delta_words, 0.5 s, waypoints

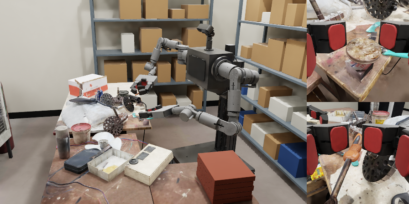R -137 694 2120, -34 22 -91, -94 0 35, 3. L -73 765 1851, -70 32 64, 69 6 72, 28. Camera 889, 0 34 94, 100 0 0

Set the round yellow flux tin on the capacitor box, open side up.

R right 0 tipaway 0 close 3 L right 2 down 5 tipaway 0 close 9
